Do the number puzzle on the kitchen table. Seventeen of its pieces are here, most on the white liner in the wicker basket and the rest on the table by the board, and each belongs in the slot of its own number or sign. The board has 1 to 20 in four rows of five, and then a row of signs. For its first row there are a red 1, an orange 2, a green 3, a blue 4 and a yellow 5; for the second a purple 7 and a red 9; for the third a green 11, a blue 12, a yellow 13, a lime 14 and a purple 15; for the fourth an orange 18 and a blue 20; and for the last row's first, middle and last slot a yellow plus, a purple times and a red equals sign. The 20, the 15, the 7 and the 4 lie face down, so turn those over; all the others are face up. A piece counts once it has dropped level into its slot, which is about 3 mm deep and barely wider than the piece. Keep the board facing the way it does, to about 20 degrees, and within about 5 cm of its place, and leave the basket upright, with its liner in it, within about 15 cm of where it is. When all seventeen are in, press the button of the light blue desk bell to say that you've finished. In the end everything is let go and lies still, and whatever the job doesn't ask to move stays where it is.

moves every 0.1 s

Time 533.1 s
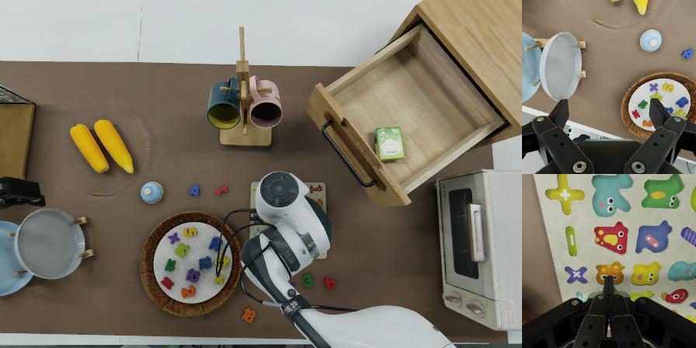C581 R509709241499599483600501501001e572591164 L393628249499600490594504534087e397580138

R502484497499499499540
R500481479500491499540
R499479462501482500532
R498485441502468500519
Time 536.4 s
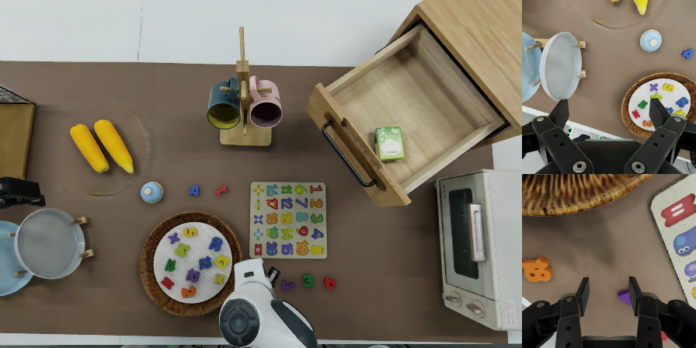C581 R505706195515599491553500584048e576579136 L393628249499600490594504534087e397580138

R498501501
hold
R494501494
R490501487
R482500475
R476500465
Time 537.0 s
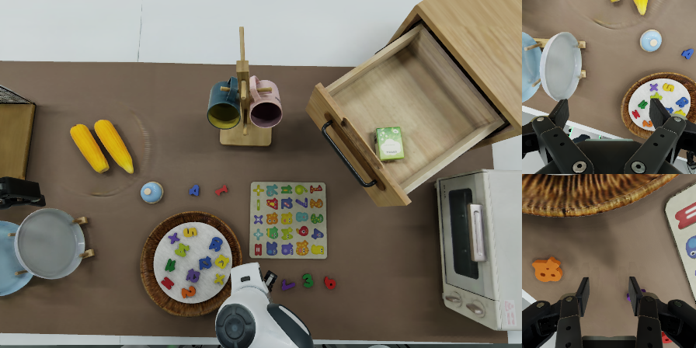C581 R502706191514598490552501585048e576579136 L393628249499600490594504534087e397580138

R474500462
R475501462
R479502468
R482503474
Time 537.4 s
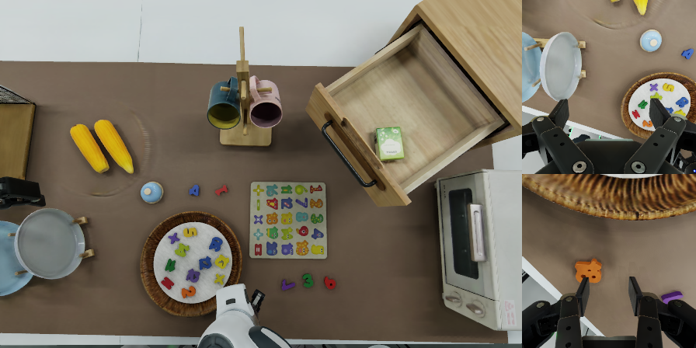C581 R495706180514599490552501586048e574579134 L393628249499600490594504534087e397580138

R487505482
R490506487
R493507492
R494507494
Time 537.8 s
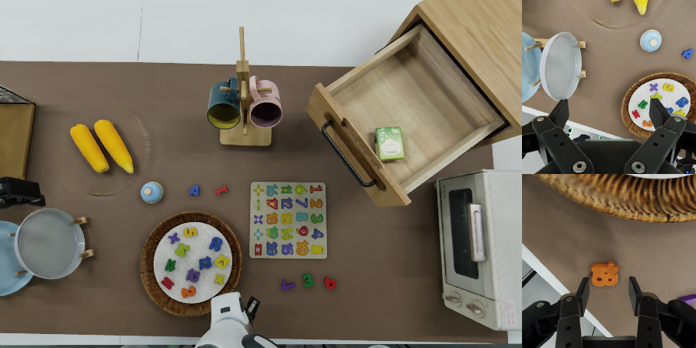C581 R493707176514599490552501585048e573579134 L393628249499600490594504534087e397580138

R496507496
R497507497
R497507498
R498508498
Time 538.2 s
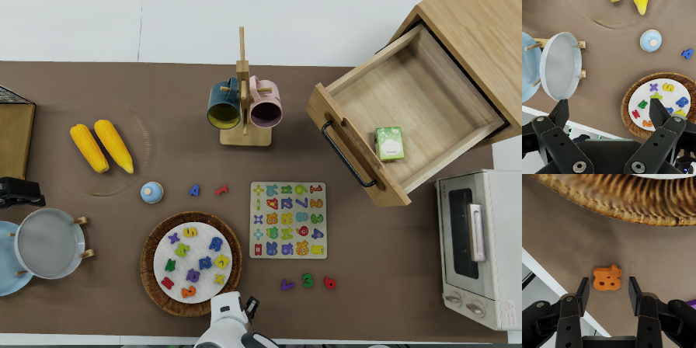C581 R492709176514598489552502585048e573580136 L393628249499600490594504534087e397580138

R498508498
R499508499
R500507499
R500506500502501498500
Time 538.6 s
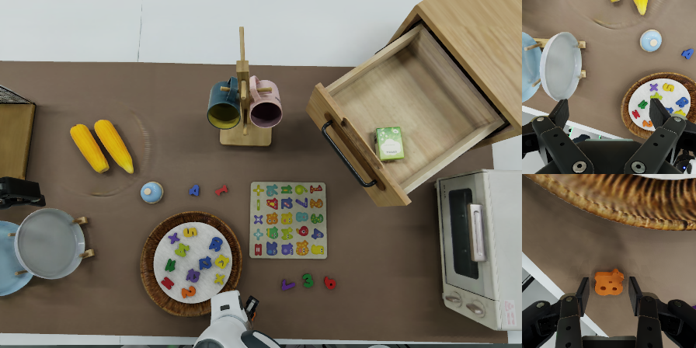C581 R491711175513598488553503585048e572580137 L393628249499600490594504534087e397580138

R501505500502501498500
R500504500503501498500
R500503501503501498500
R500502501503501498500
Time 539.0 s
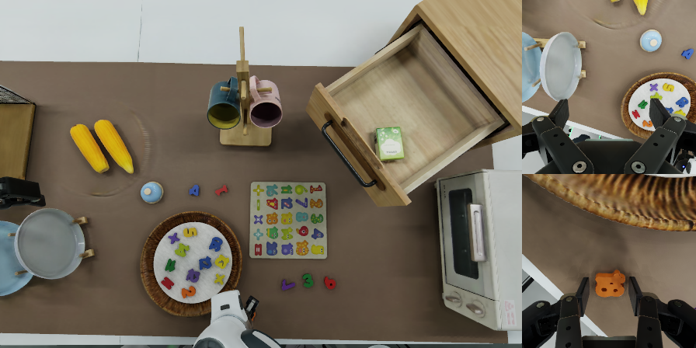C581 R491712175513598488553503585048e571580137 L393628249499600490594504534087e397580138

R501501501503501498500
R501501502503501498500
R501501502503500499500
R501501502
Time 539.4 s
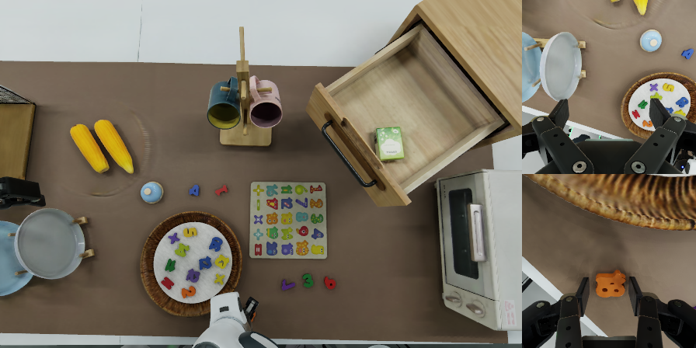C581 R491712175514598490553501585048e571580137 L393628249499600490594504534087e397580138

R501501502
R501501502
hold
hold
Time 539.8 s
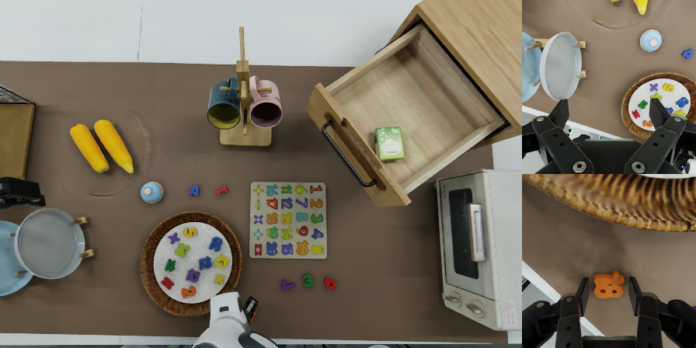C581 R491712176515598491553500585048e571580137 L393628249499600490594504534087e397580138

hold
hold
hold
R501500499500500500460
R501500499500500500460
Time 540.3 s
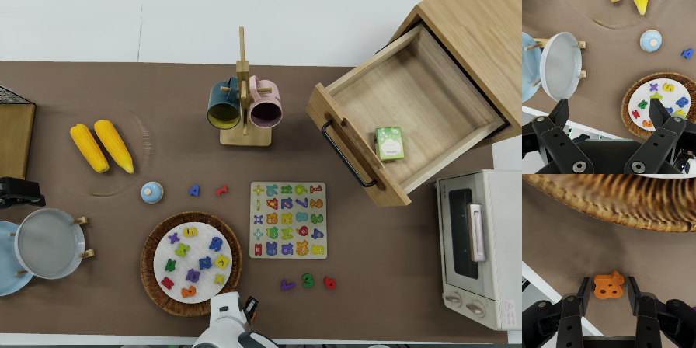C581 R491712176515598491553500585039e571580137 L393628249499600490594504534087e397580138

R501500499500500500460
R501500500500500500468
R501500500500500500468
R501500500500500500468
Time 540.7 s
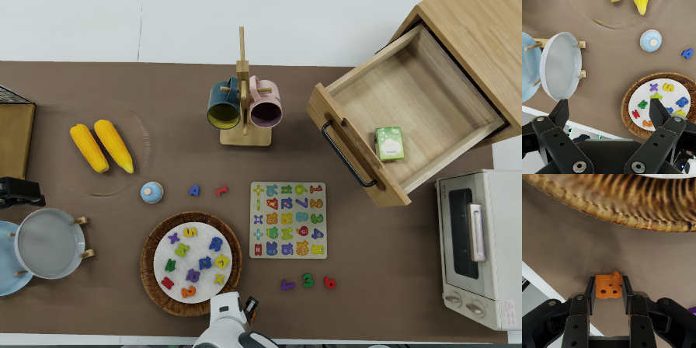C581 R491712175515598491553500585033e571580137 L393628249499600490594504534087e397580138

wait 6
R501492500
R501484500
R505467505500504500490
R509452510500509500490
R518455532500518500490
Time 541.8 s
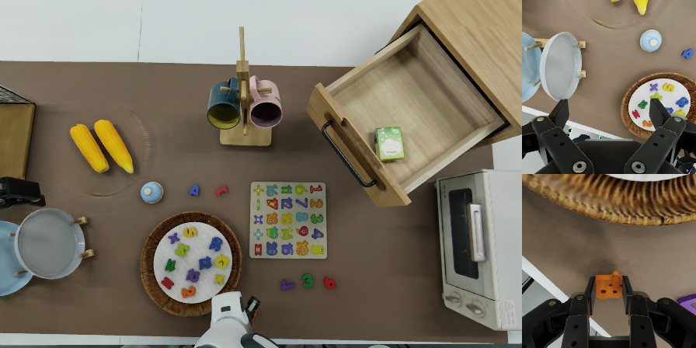C581 R493706178514599492557499582033e573579135 L393628249499600490594504534087e397580138

R525464552499525501490
R525478568498533501490
R522488576497537501490
R515493577496540501490
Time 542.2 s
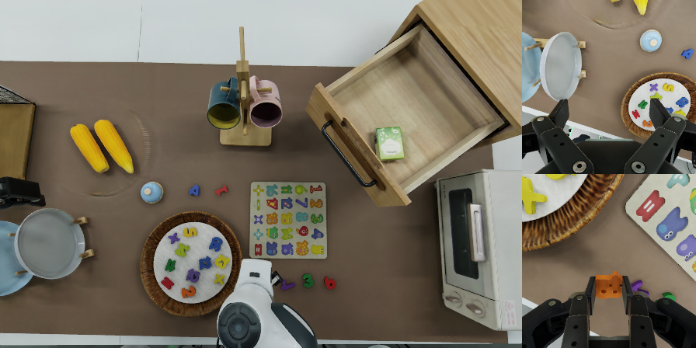C581 R503700200509599492580497560033e577579136 L393628249499600490594504534087e397580138

R508496575495540501490
R503498571494537501490
R501498568493534501490
R499500562493529500490
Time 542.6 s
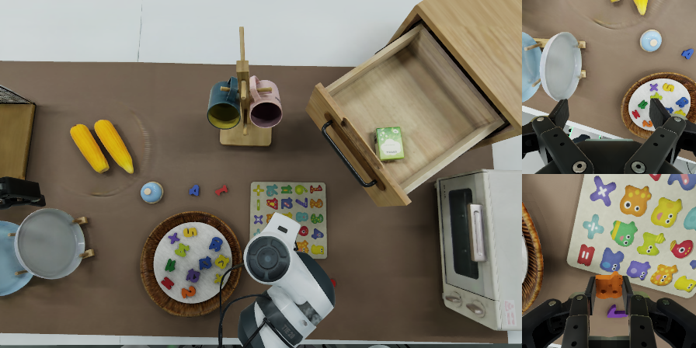C581 R509699222504599489596499527033e576581146 L393628249499600490594504534087e397580138

R498500557493525500490
R497504550493520500490
R496507544494516500490
R495514532494511500490
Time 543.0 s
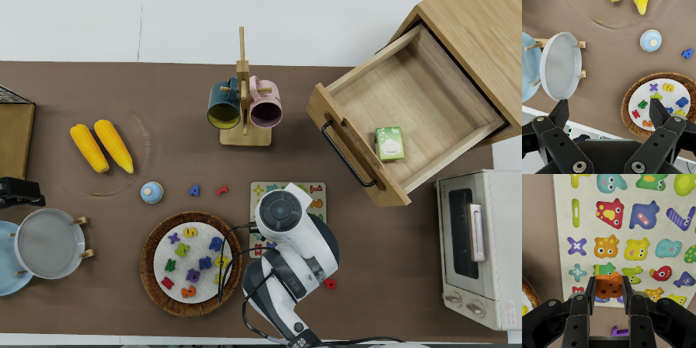C581 R511700237502599487600499507033e575586156 L393628249499600490594504534087e397580138

R494519521494508500490
R494520511495505500490
R493518506496504500490
R493513504497502501490
